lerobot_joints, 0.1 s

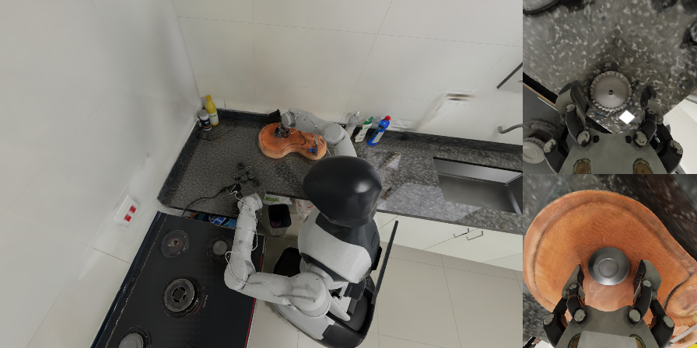R joints -151 41 123 -46 42 11 47, 562 -596 61, 37 -19 -91, -45 -89 1, 92. L joints 18 -74 -15 -88 29 37 -65, 496 -29 22, 44 -24 -87, -48 -88 0, 95. Camera 122 380 1201, 27 -46 -85, -85 -53 1
{"right_j1.pos": -150.8, "right_j2.pos": 41.1, "right_j3.pos": 122.8, "right_j4.pos": -45.7, "right_j5.pos": 42.4, "right_j6.pos": 11.3, "right_j7.pos": 47.2, "right_grip.pos": 77, "left_j1.pos": 18.4, "left_j2.pos": -73.8, "left_j3.pos": -15.4, "left_j4.pos": -87.5, "left_j5.pos": 28.7, "left_j6.pos": 36.8, "left_j7.pos": -65.0, "left_grip.pos": 79}

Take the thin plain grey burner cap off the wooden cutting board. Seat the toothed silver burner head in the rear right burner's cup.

{"right_j1.pos": -150.6, "right_j2.pos": 41.0, "right_j3.pos": 122.8, "right_j4.pos": -46.0, "right_j5.pos": 42.3, "right_j6.pos": 11.5, "right_j7.pos": 47.0, "right_grip.pos": 70, "left_j1.pos": 18.6, "left_j2.pos": -73.6, "left_j3.pos": -15.4, "left_j4.pos": -87.5, "left_j5.pos": 28.6, "left_j6.pos": 36.6, "left_j7.pos": -64.8, "left_grip.pos": 70}
